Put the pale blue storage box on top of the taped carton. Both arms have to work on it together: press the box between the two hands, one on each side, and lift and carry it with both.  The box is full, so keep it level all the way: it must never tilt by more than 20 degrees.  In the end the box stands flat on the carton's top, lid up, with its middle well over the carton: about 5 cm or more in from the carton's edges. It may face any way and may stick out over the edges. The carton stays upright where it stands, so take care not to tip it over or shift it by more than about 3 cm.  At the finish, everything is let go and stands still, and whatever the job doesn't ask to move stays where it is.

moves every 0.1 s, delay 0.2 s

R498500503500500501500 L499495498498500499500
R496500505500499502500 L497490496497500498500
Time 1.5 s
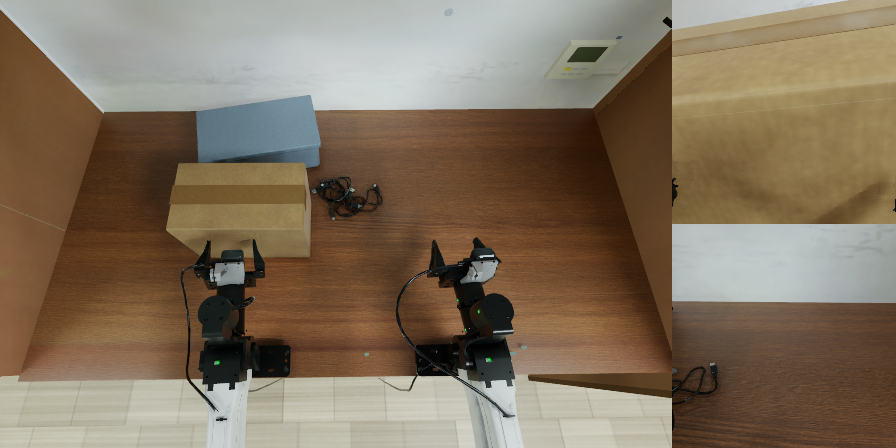C568 R568679315492511599600504508095 L442678315489510599598519509094

R493503510499499505500 L495473490495501495500
R492504513498499507500 L494451486496501492500
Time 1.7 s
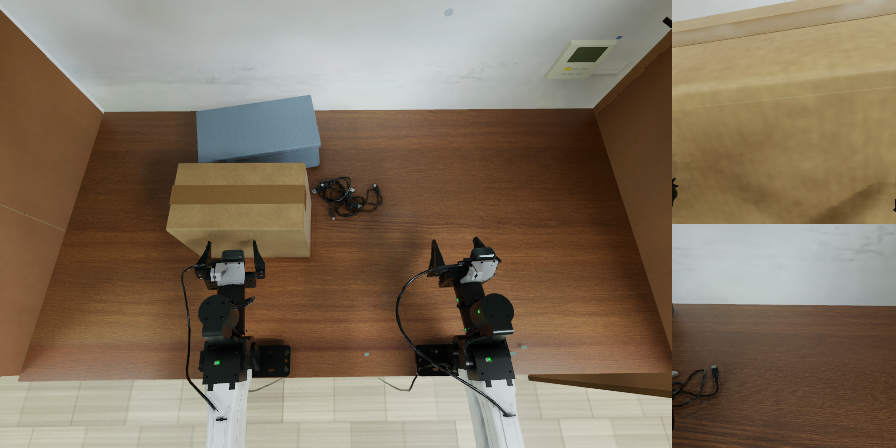C568 R567678315491510599600504509095 L442680314489514598598519508094

R492508513497499507500 L498443487498503490500
R492508513497500508500 L500443493499504488500
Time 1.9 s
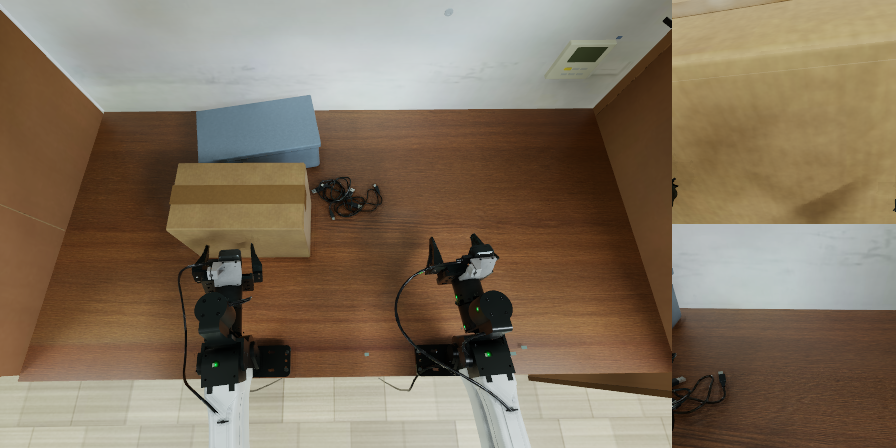C568 R565677317488509599599506511095 L440679312487522597598517510094

R491506514498500508500 L500446498498504486500
R493507514498500508500 L501449501499504486500
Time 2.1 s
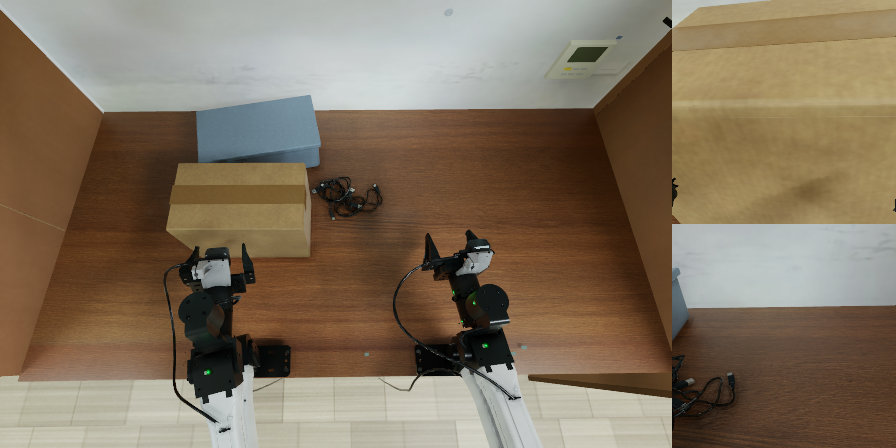C568 R563678319486510599599509513095 L438672310486526596599513511094

R493508515497501508500 L497451509500505486500
R491506516497500509500 L492453516501504486500
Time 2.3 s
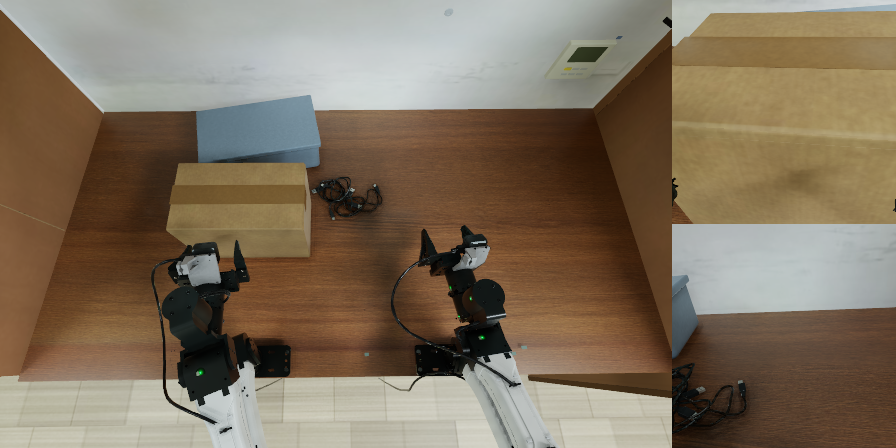C568 R561678322485509598598513514095 L436665309487530594599506512094

R491507515496500509500 L490458519500504487500
R489503518497499510500 L489463523501504487500
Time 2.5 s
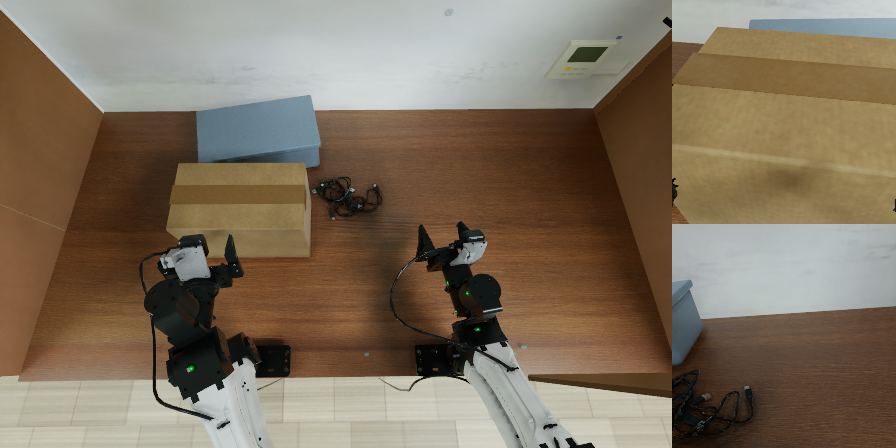C568 R560678325483509598597517515095 L434659311489533594599499512094

R486495523499499512500 L485466526502504488500
R485493525499499512500 L483469527502503489500
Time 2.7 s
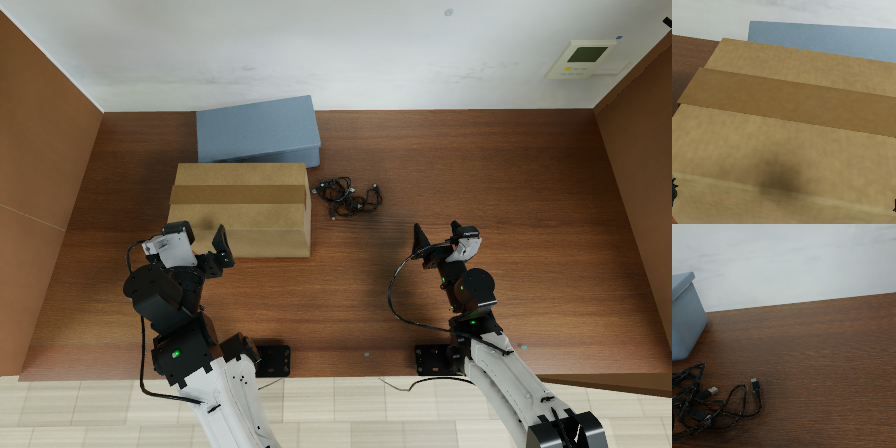C568 R558681326482512598597521515095 L431655314492536593599492512094

R482491529499498514500 L481472529502503489500
R479490534500497516500 L480473531503504490500
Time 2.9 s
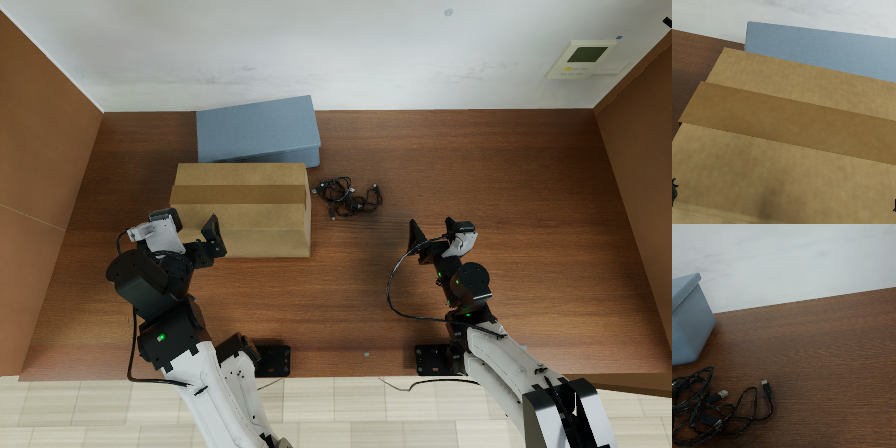C568 R555683330480513597595526516095 L428653318495539592598485512094

R477489535500497517500 L480475531504503490500
R475493535498496518500 L480479532503504490500
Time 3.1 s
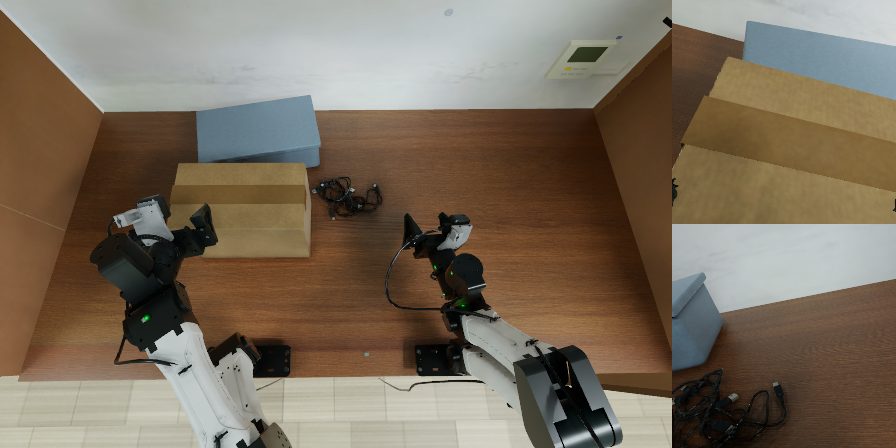C568 R552683334478514597593532517095 L424651323498541591597478511094

R473492536498495519500 L479483533503504489500
R473491535498495518500 L479481532504504490500
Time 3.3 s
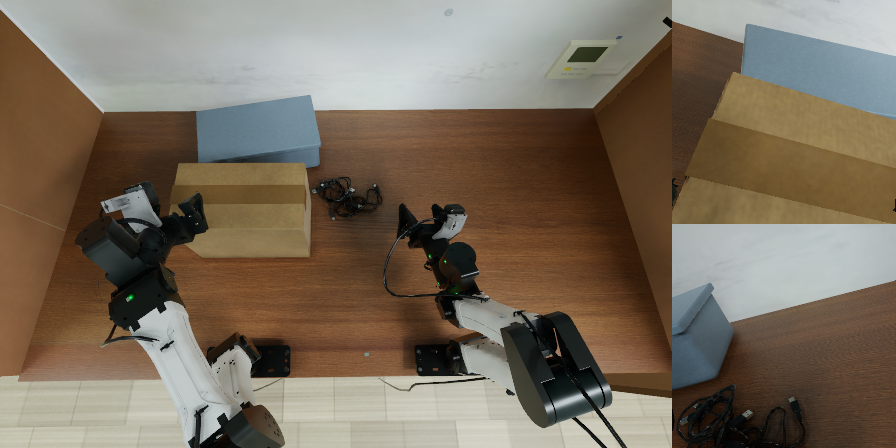C568 R549683340476513596590539517095 L420651329502542591595472511094

R471491535498494518500 L481485533503504489500
R470491536498494519500 L481488535503505489500
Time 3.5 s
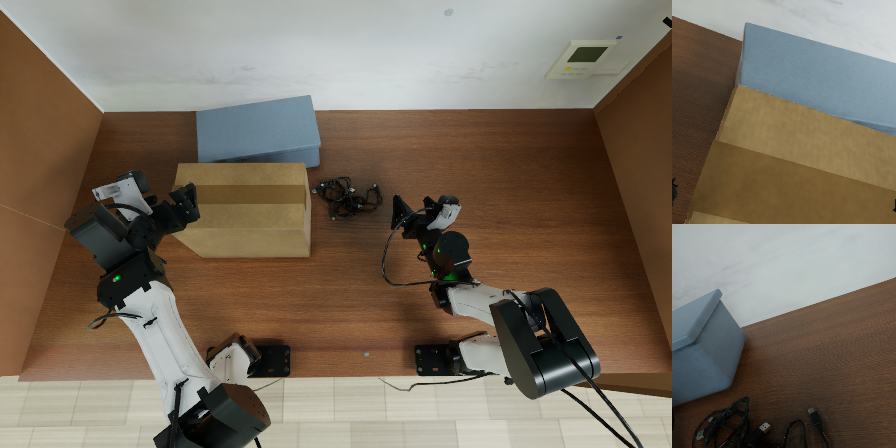C568 R545683345473513595587547518095 L416652334506543590593466510094

R471492535498494519500 L482489535503505489500
R471492534497493519500 L483493535502505488500
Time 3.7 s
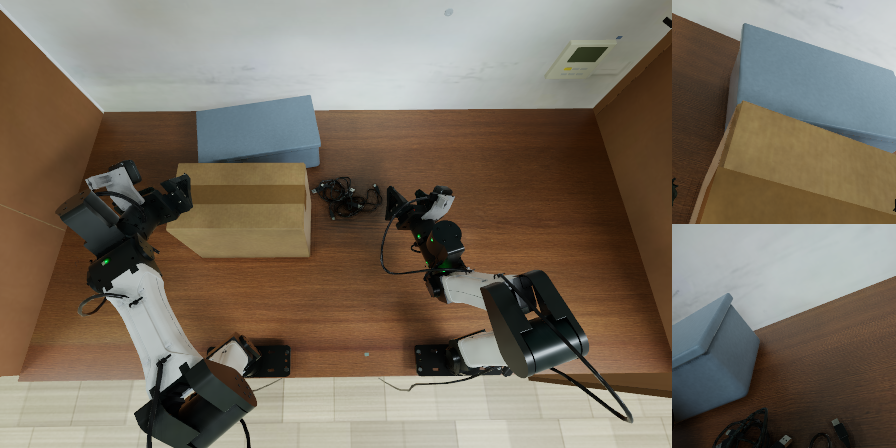C568 R541683351470513595582554519095 L413653340510544589591460509094

R470492535496493519500 L484494536502505487500
R470492534496493518500 L484495535503505487500
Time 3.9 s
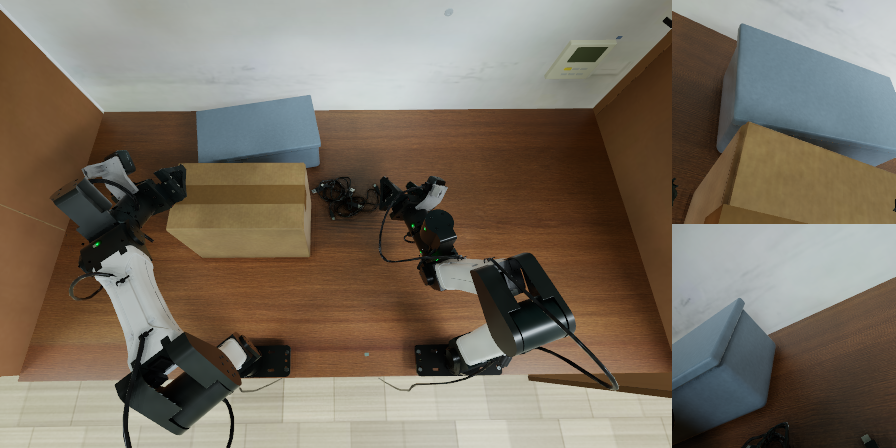C568 R537683356467512594577561519095 L410654346515544588588454508094

R469496534495492518500 L487497535502505486500
R469497534495492518500 L489498535502506486500
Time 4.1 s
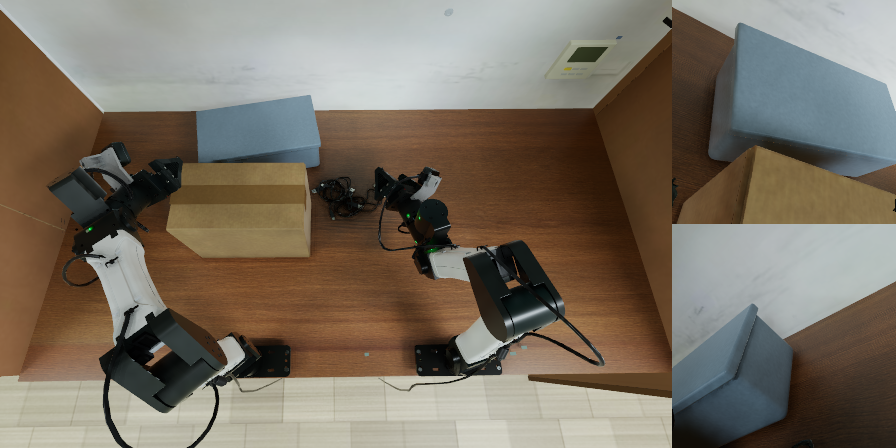C568 R533682362463510592570568520095 L408657351520544587585447508094

R470498533495493517500 L491498534502506487500
R470497532494492517500 L494500533502506486500
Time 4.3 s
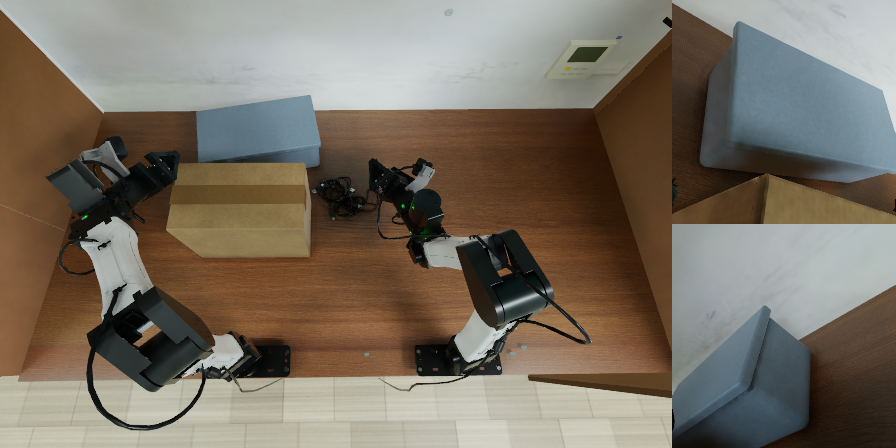C568 R529682368460509591564574520095 L405659356524544586580441507094

R469497534493492517500 L495501534502506485500
R471497532494493516500 L498500533502507486500
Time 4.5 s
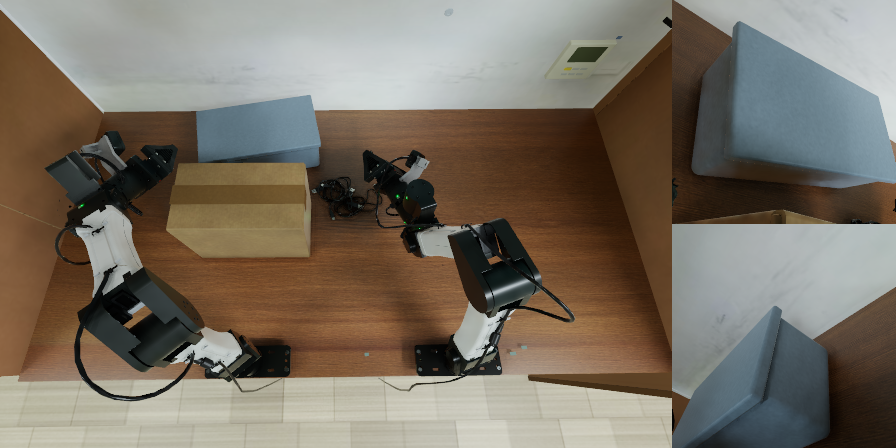C568 R524683373456509590557580520095 L403662361529543585576435507094

R470498532494492517500 L501502534501507485500
R469499533493492517500 L503503534501507485500
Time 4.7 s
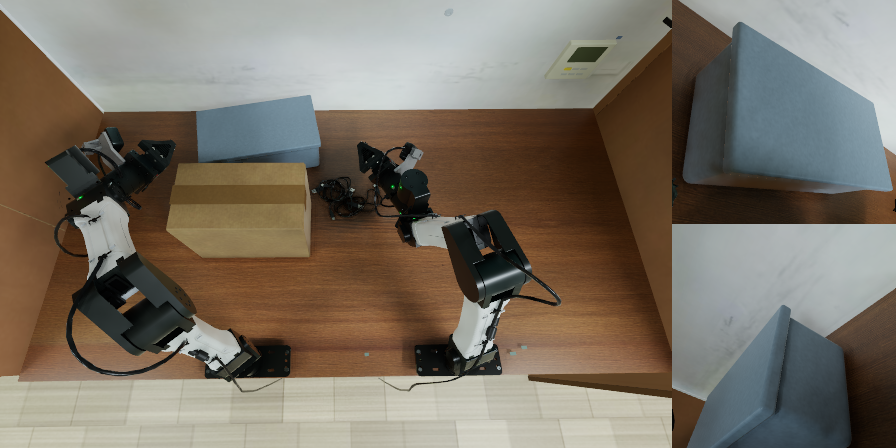C568 R520683379453508588550585518095 L401665366533542585571430507094

R471500532493492516500 L503504532500507485500
R470499531493492516500 L504507533500507485500
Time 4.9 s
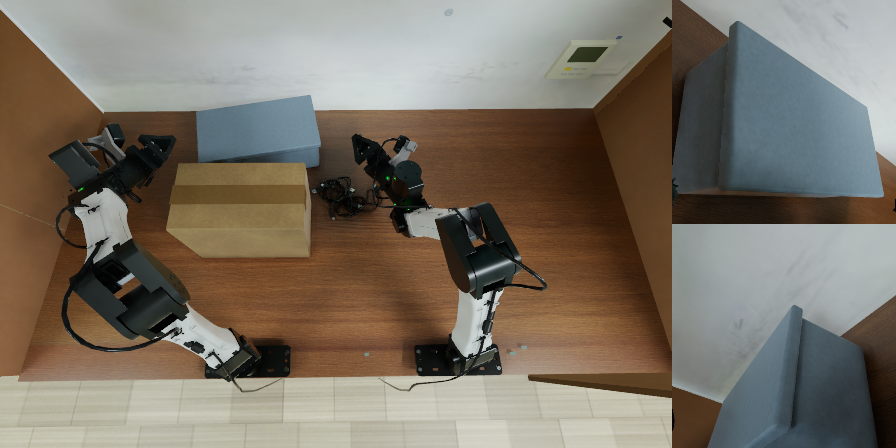C568 R516683384450507586542589517095 L400667371538540583565425506094

R469500532492492517500 L505508534500507484500
R470500531492492516500 L507508531499507484500
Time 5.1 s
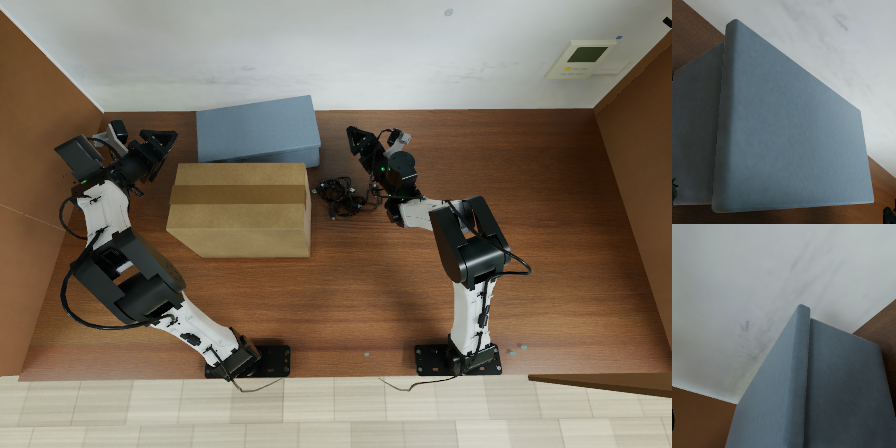C568 R512683390447506585535593515095 L400670376543538582560420506094

R471502531492492516500 L508510533499507484500
R471501530492492516500 L508511533499506485500
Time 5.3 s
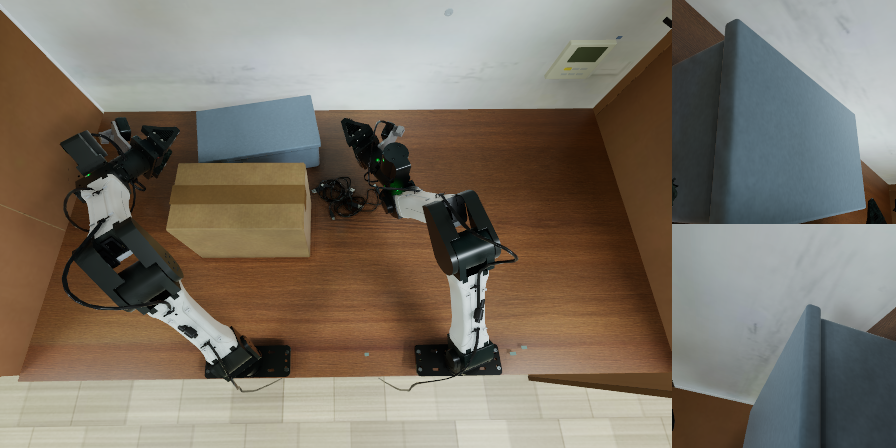C568 R508684395444505583527596512095 L400674381548536580553416507094

R473502528492492515500 L509511531499506486500
R480501518494493511500 L508506522500505489500
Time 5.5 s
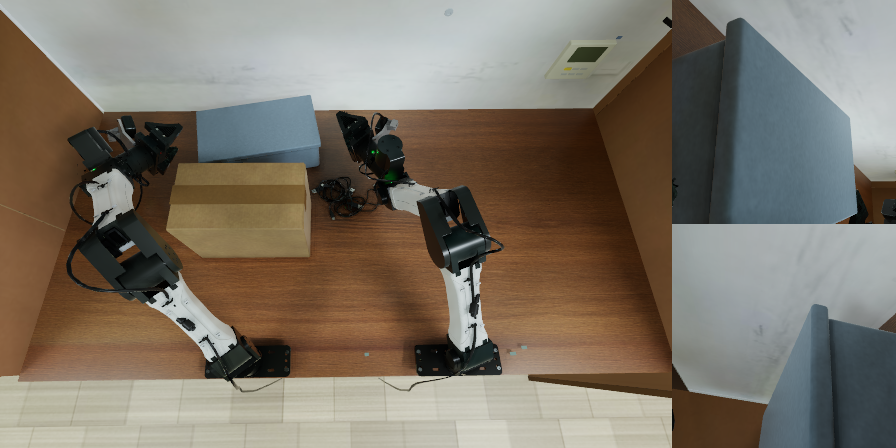C568 R504684401441504581519598509095 L400677386552534578547412507094

R483500514496494509500 L507503519501504491500
R485500513497495507500 L505500518502503493500
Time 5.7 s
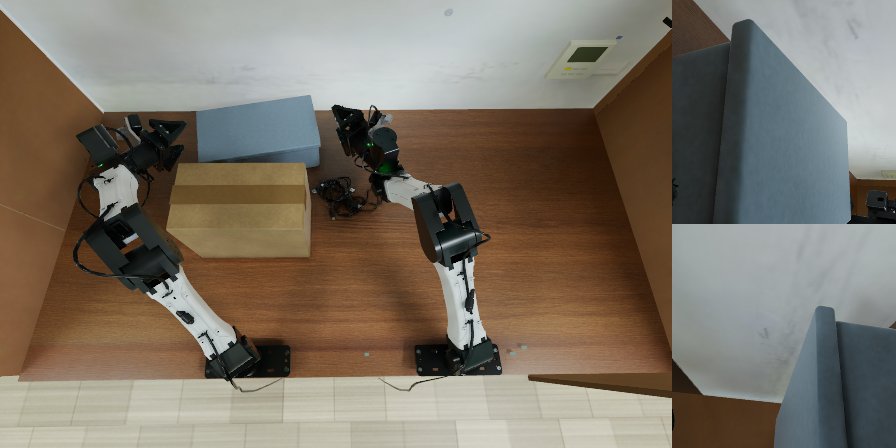C568 R500685405438503579512599505095 L402681390556532577541409509094

R485501513497496506500 L505500518502503494500
R486503511497496505500 L507503516501504494500
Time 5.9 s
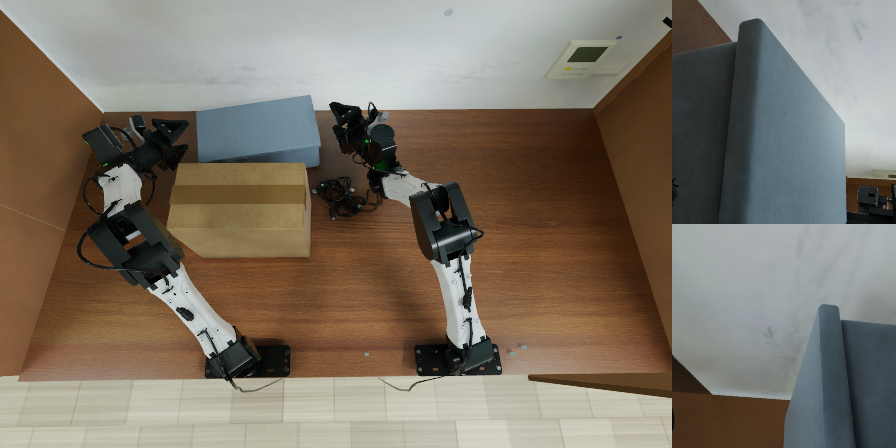C568 R498685408437502577508600503095 L402683392557530576537408509094

R488502509497496505500 L506502514501503495500
R489501507498496504500 L506501513502503496500
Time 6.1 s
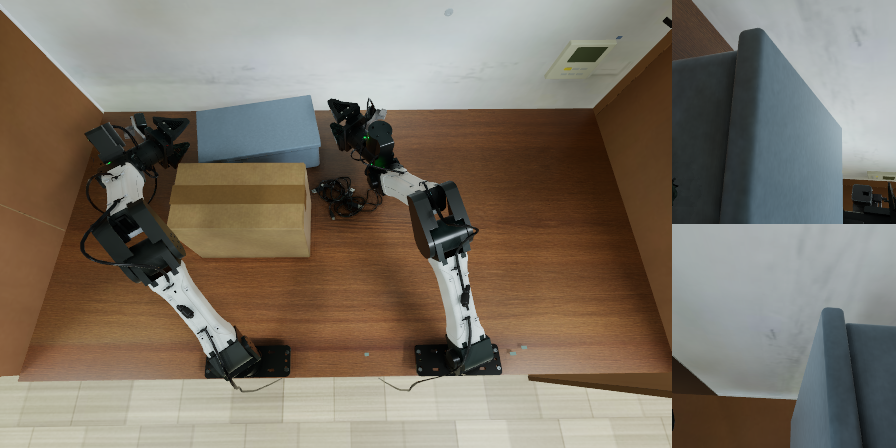C568 R497685410436502577505600501095 L402684394558529576535407509094

R492501505499497503500 L504497510502503497500
R492501505499497503500 L504497509502503497500
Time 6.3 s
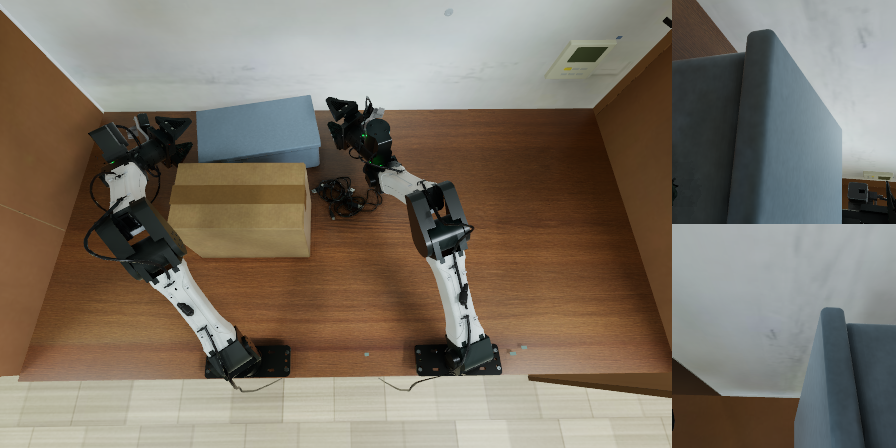C568 R496685411435502576503600500095 L403686396559529576533406510094

R492502505499498503500 L505498509503503498500
R492503506499498503500 L506500510502503497500
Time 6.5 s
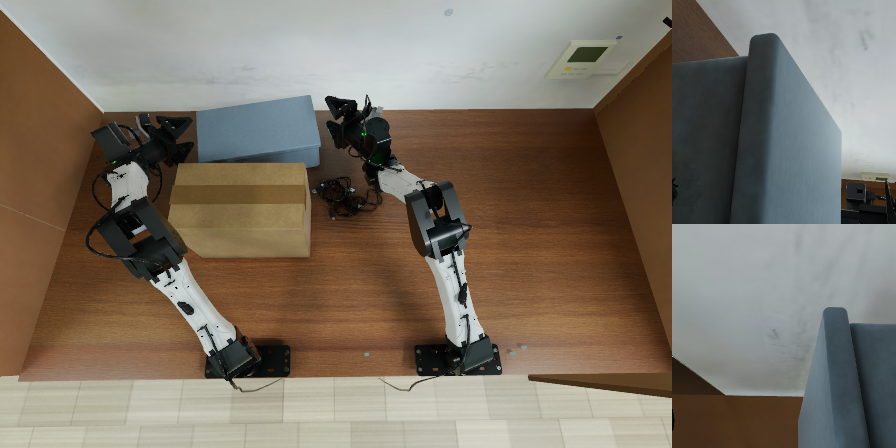C568 R495685412434501575501600499095 L403687397559528575532406510094

R492503505499498502500 L506500510502503498500
R493502504 L505498508502503498500
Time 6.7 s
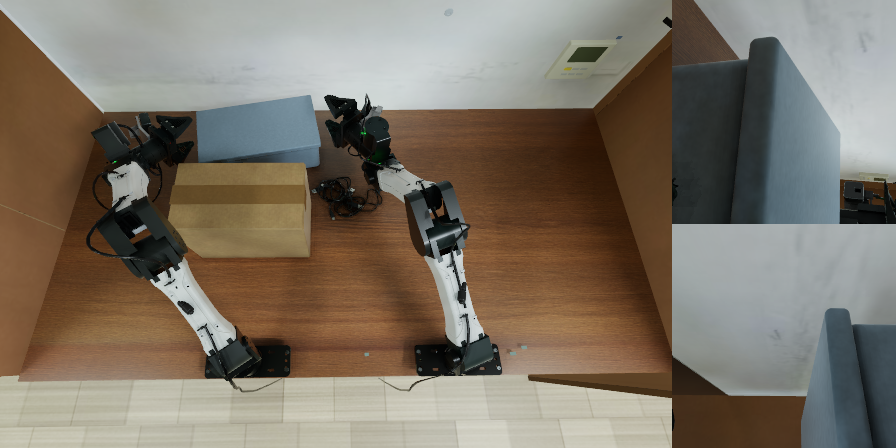C568 R494685412434501575500600499095 L403687397560527575531405510094

R494501502 L504496507503503499500
R495500501 L503494506503503500500
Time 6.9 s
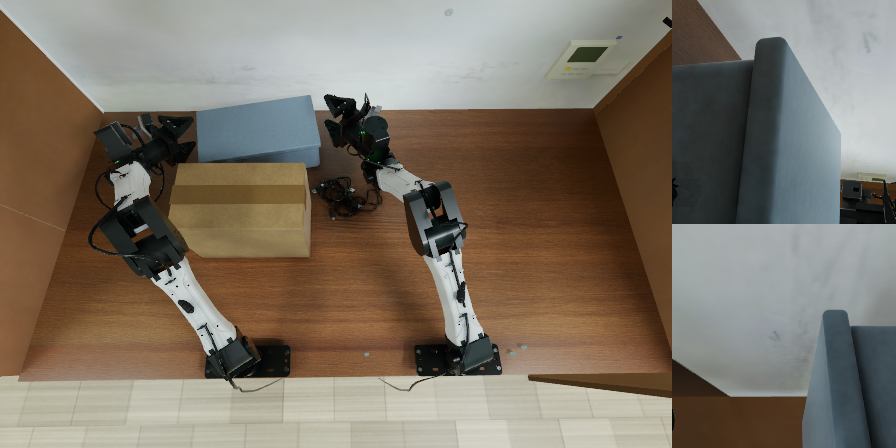C568 R494686413434501575499600498095 L403688398560527575530405511094

R495501501 L503494506504503500500
R495501501 L503495505503503500500
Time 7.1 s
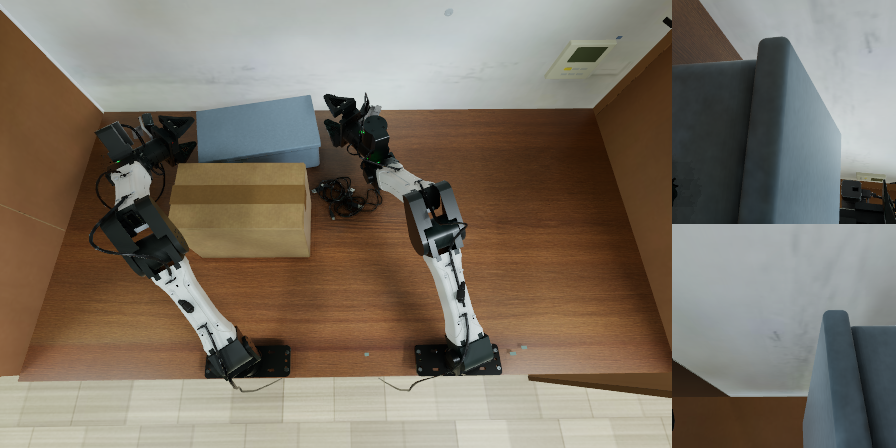C568 R494685413434501575499600498095 L403688398560527575529405511094

R496502501 L504496504503503500500
R498502500 L503497503502502500500
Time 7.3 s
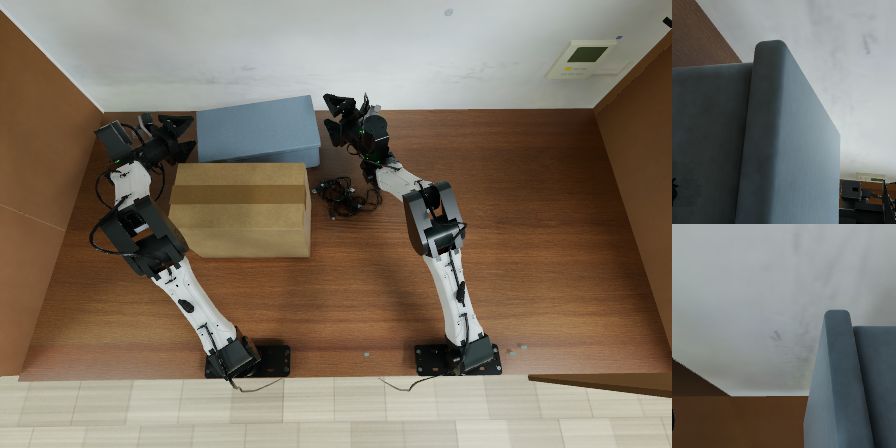C568 R493685413433501575499600498095 L403688399560527575529405510094

L503497502
L501498502
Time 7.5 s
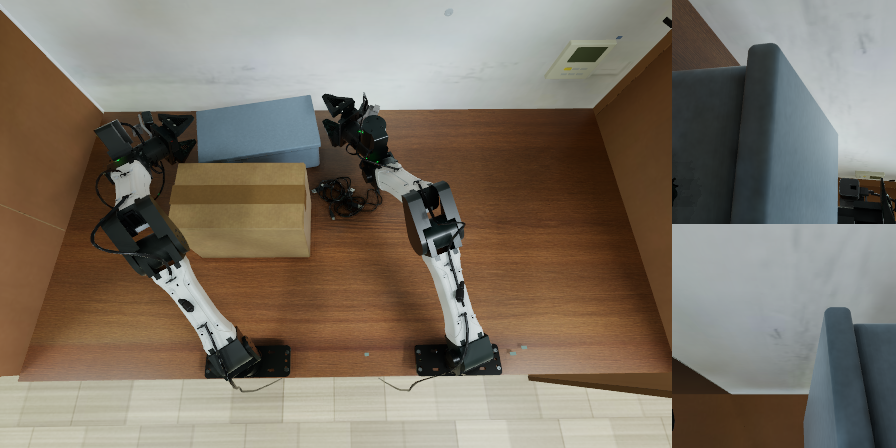C568 R493686413433500574498600498095 L404687399561526575529405509094

hold
hold
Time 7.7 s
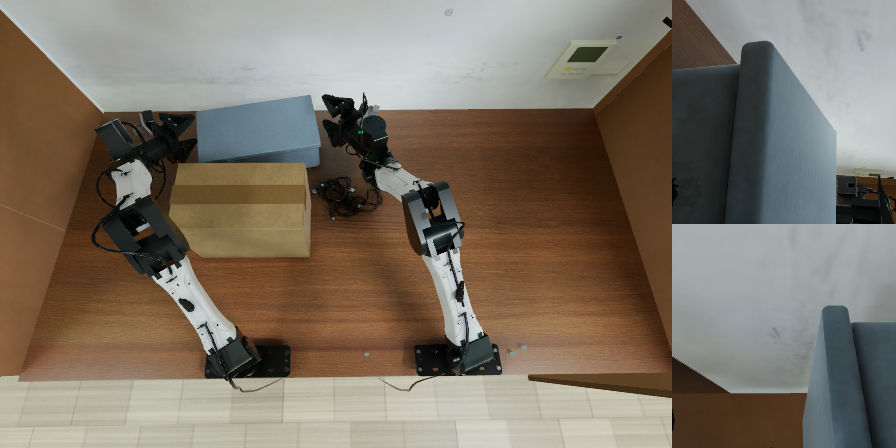C568 R493686413433501574498600498095 L404687400562525574529405508094

hold
hold
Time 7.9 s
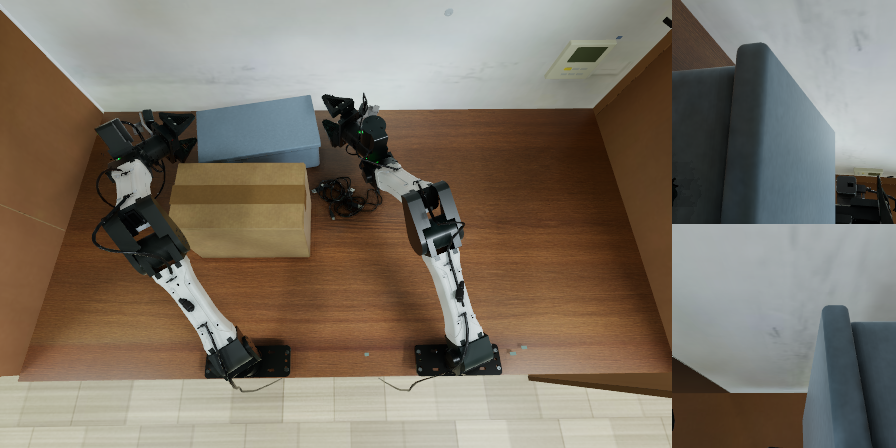C568 R493686413432501574498600498095 L404687400562525574529405508094

R494504500 L503502501
R487509500 L508503502
R479508495500498500500 L516503502499501499500
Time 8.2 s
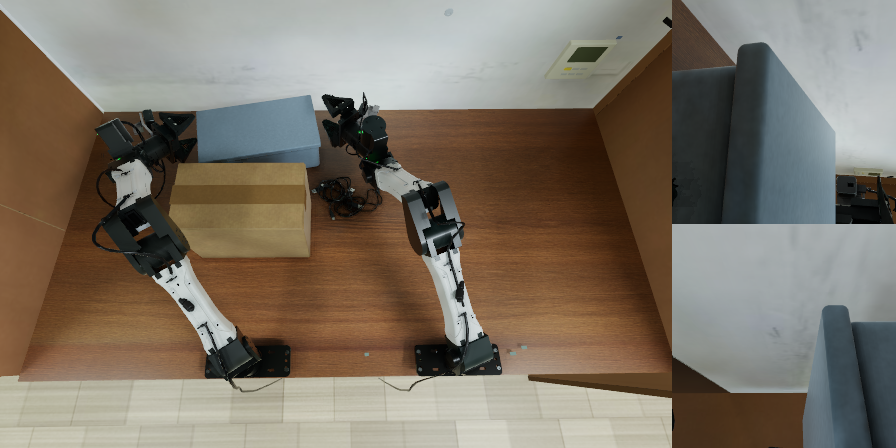C568 R492686413432500574498600498095 L404687400562525574530405507094

R475505492499497500500 L523504500497502497500
R476497490499496501500 L525503498496503496500
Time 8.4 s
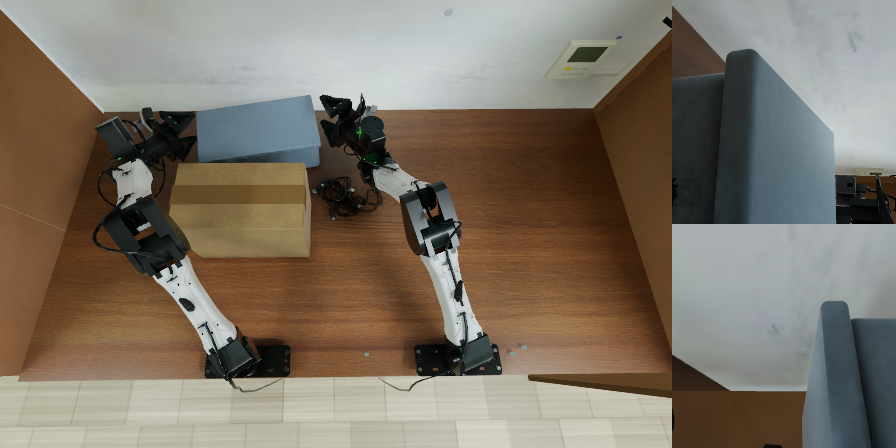C568 R490687413431500573498600498095 L405686401562524575531405505094

R479490490500496501500 L523497496497503496500
R481477490503496502500 L522485495499504496500
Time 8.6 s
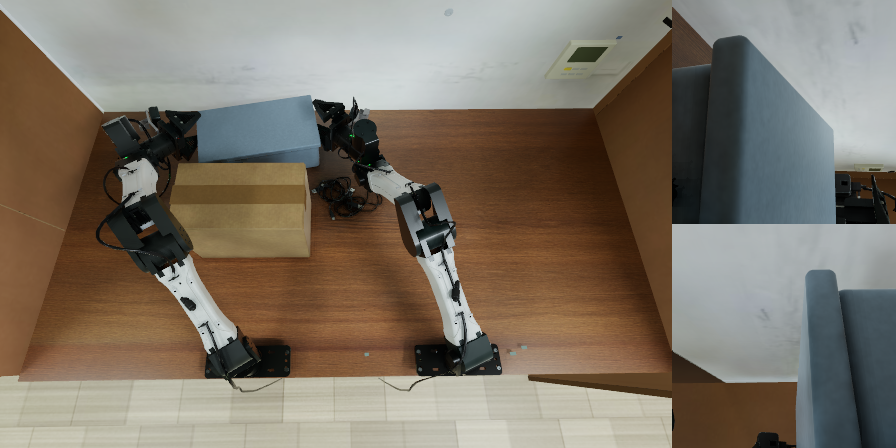C568 R486689412430501572499600497095 L408687402563524574530405505094

R482464490505496503500 L522474495500505497500
R483450491508496504500 L522463494502506497500
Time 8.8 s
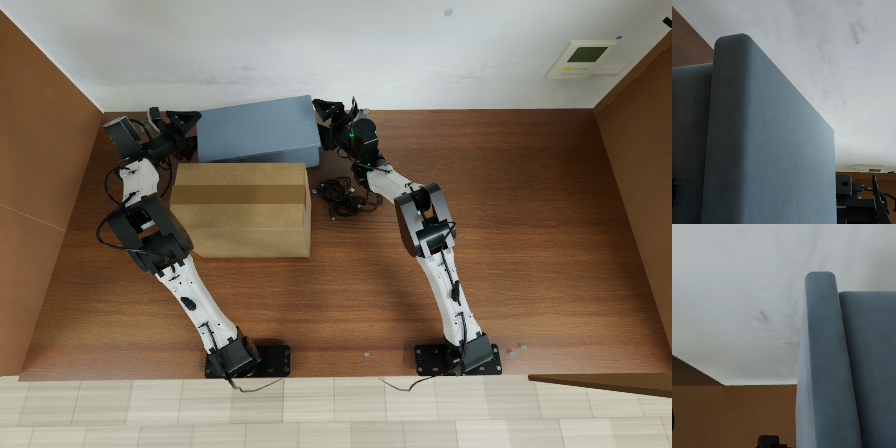C568 R486689412431502572499600496095 L408687402563523574530405505094

R484435491510496505500 L523452494505507498500
R485428491512497506500 L522447494507507499500
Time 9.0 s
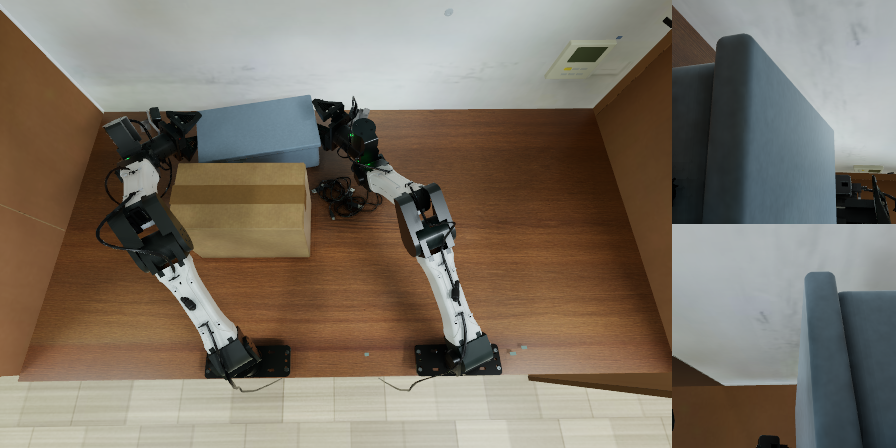C568 R486689412431502572499600496095 L408687402563524574530405505094

R485430490512497506500 L522448494507507499500
R487425489513497506500 L522442493508508499500
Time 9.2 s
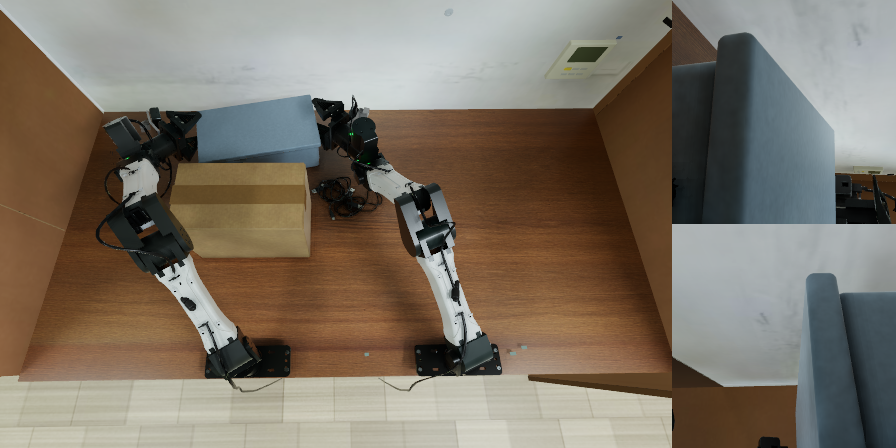C568 R486688413431502572499600496095 L408687402563524574530405506094

R487427489512496506500 L522443493508508499500
R487427489512496506500 L522443494509508500500
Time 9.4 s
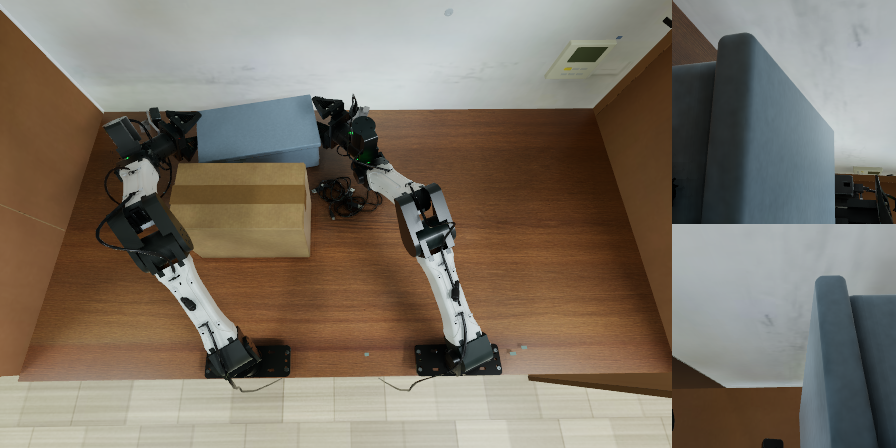C568 R486687413431502572499600496095 L408687402563524574529405506094

R487429488512496506500 L522444494509508500500
R487431488512496506500 L522444494509508500500
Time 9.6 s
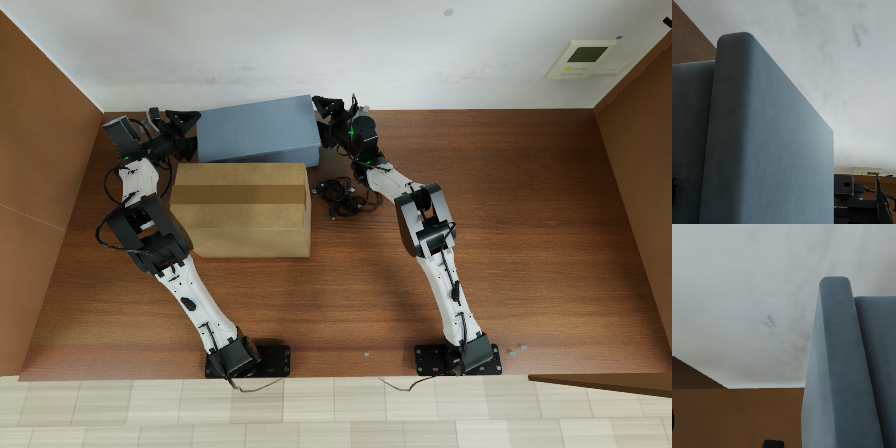C568 R486687413431501573498600497095 L408687401563525574529405507095

R487432488512496505500 L522444494509508500500
R487437488511496505500 L522444494509508500500
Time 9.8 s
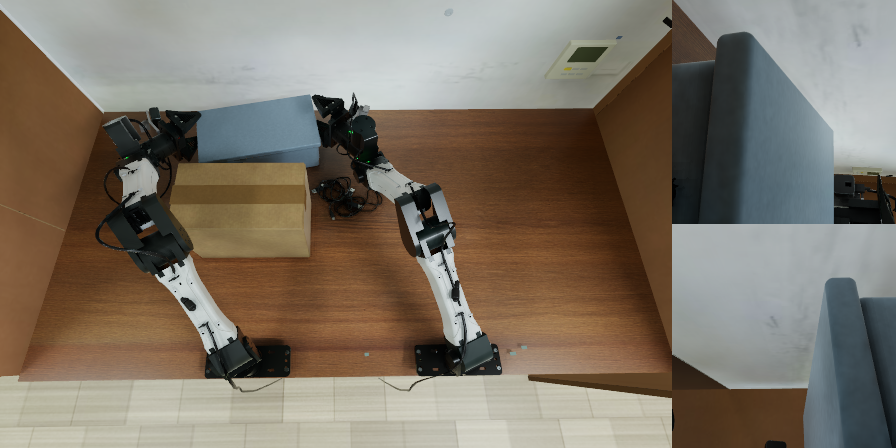C568 R486686413431500573498600498095 L408687401563525574529405507095

R488442489510496505500 L522447494509508500500
R489443489509496505500 L520454495509508500500
